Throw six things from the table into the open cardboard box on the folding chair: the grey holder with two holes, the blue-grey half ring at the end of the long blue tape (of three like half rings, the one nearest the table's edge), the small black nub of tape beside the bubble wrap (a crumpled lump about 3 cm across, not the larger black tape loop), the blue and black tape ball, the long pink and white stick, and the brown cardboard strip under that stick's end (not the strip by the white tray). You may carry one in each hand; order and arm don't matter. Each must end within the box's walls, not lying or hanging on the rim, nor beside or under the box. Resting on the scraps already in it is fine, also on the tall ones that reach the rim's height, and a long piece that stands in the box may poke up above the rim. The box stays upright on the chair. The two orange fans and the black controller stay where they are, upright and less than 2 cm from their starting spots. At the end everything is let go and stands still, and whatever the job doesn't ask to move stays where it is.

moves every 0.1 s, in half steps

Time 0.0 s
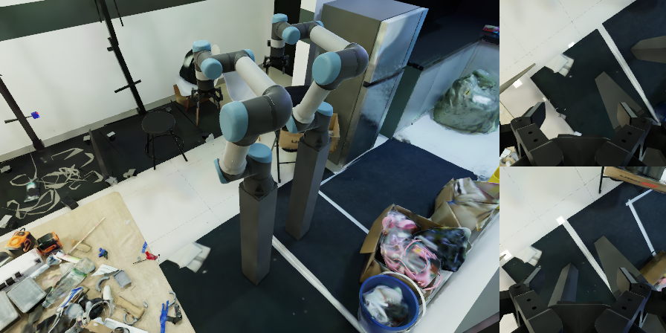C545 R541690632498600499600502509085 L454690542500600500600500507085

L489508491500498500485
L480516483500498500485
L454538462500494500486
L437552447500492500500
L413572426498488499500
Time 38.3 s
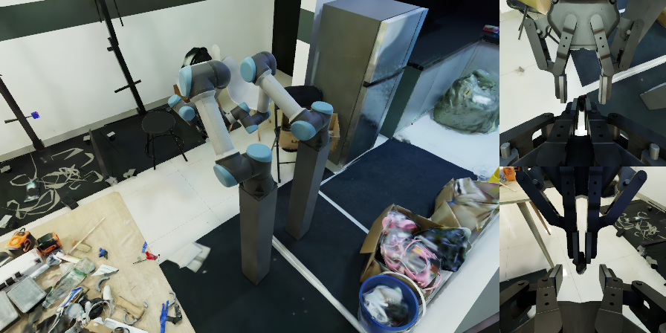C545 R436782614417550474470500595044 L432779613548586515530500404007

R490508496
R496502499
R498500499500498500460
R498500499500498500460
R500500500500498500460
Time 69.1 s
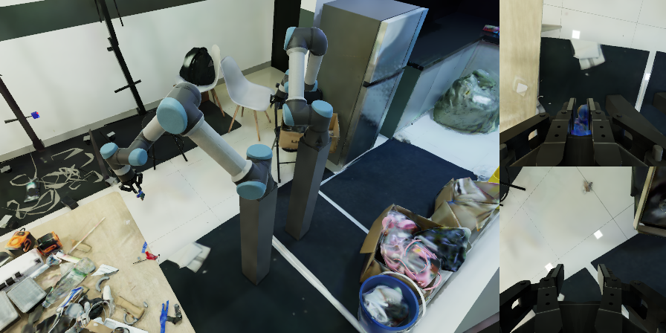C545 R549798712464593498593536500041 L360781495516599506570485570014

R391460385493488523500 L580480627506516490490
R391460385494488522500 L582482625505516488490
R390460382496490523500 L582484625508516488490
R390460382496490523500 L580490627508516488490
R390460382496490523500 L580494627508514488490
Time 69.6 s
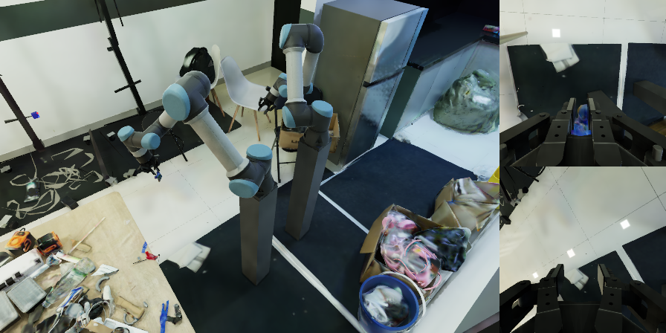C545 R524789685448585491585553506041 L378777524525596509577475559014

R392460384496490523500 L580498627506514490490
R392460384496490523500 L582502625506512490490
R392458384496490523500 L582504625507512492490
R390458382496490523500 L580504627508512491490
R390458382497490524500 L580504627508514491490
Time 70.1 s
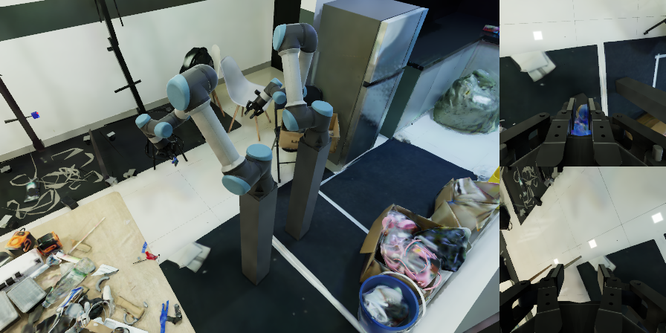C545 R499779658434573483573568511041 L396776554533594511581466548014

R392460381497490524500 L580506627508514491490
R393462382497492524500 L582508625507512492490
R393462379496492523500 L579510625507512492490
R392464381496492523500 L580510624506512490490
R390466379496492523500 L579512625506512490490
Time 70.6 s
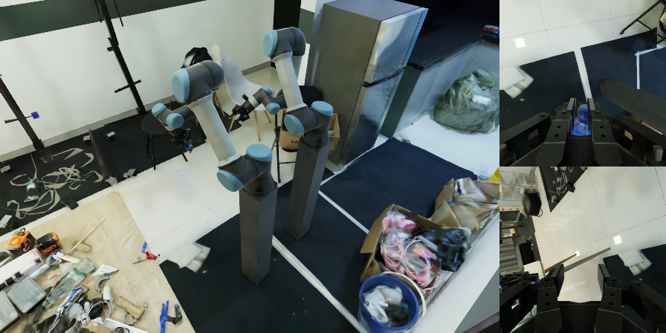C545 R476770634424561478559579514041 L412776580539591513583459538014

R386480387497494521500 L582512625508512491490
R380492391498494520500 L579512625508512491490
R384520417499496513500 L571512610507510492490
R393538437499498507500 L560512595507508492490
R424542465 L542512564504506495490
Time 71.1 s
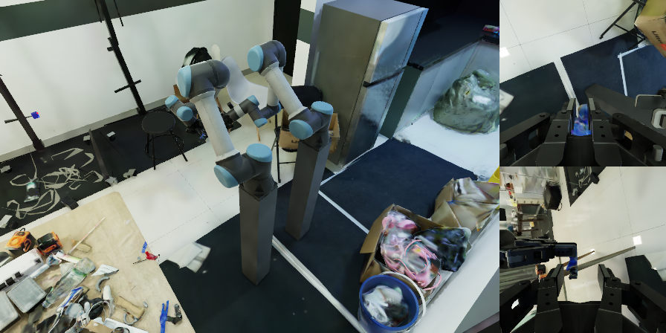C545 R448771612417549474547587515041 L430777609546587516583451527014

R449532476 L530510545503504497490
R478518491 L514510518
R491510495 L506510505
R500504500 L500510497
R500504500 L500510497
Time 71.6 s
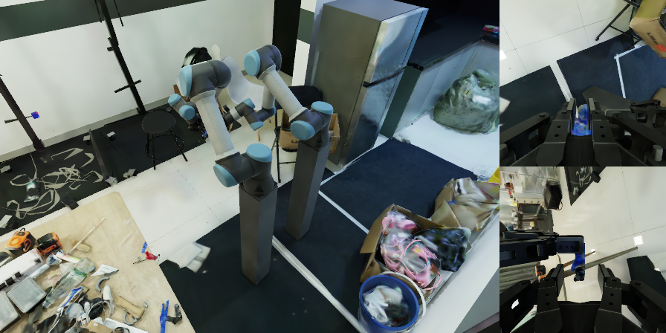C545 R443773610417549474547587515041 L433777613547587516583450525014

R500504500 L501510496
R501504498 L500506497
L501504498
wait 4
R490508496
R481514494
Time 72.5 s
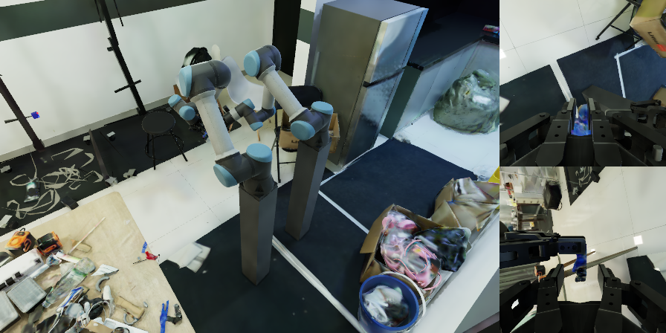C545 R442774610417549474547587515041 L433778613547587516583450526014

R464524490
R455528487
R457526486
R465520488
R475514492
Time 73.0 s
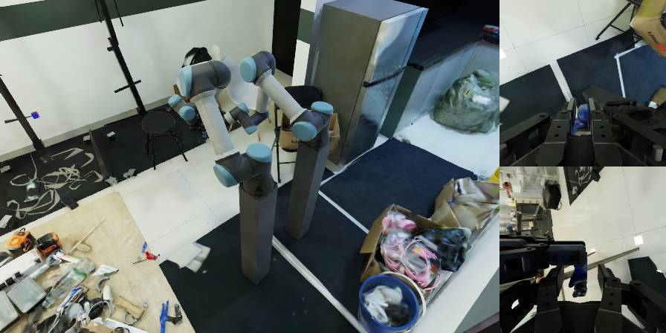C545 R435779607417550474547587515041 L433778613547587516583450526014

R478512494
R489506498
R494502500
R499500502500500500460
R499500502500500500460
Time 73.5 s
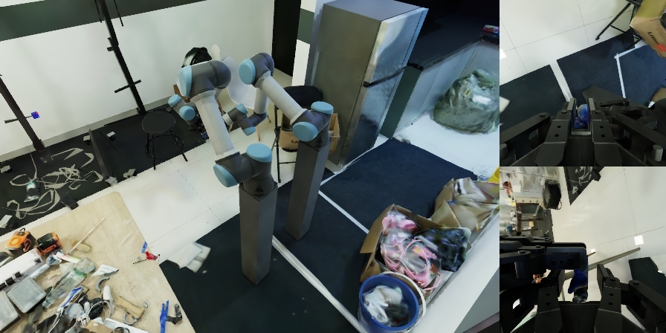C545 R432781606417549474547587515032 L433778613547587516583450526014

R500500500500500500461
R500502500500500500475
R499500502500500500486
R499500502500500500487
R500498500500500500487
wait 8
L500500500500500500520
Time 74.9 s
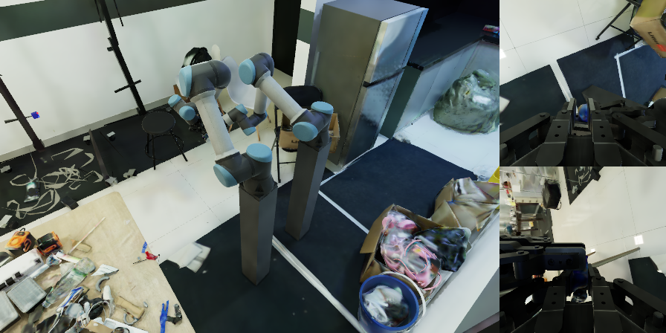C545 R432781606417550474547587515013 L433778613547587516583450526014

L500500500500500500520
L500498500500500500520
L498498499500500500511
L494490498
L490482496
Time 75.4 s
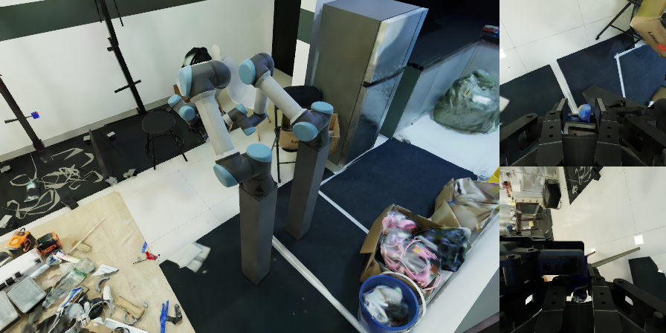C545 R432781606417549474547587515013 L433778613548587515583450526033

L474464488
L461450481502502501500
R513494509 L437452460503506505500
R527488518 L422462440503508508500
R559478533501502496490 L411480419504510511500
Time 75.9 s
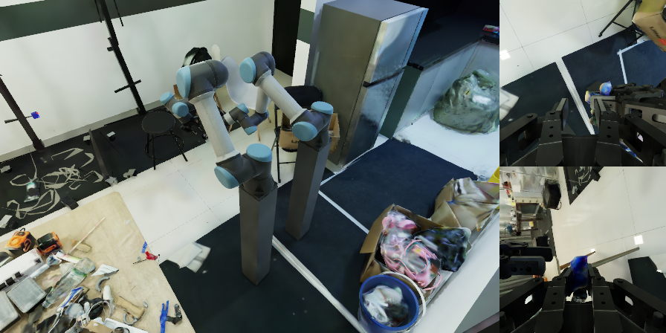C545 R435780608417550474548587515013 L422771604546588514585452522034

R582472546500502494490 L408490411504510511500
R606480570499502489490 L406500410505512512500
R616492586499504486490 L408500411505512512500
R618510602503506481490 L408500411505514512527
R616518605502506480490 L408500411505514512527
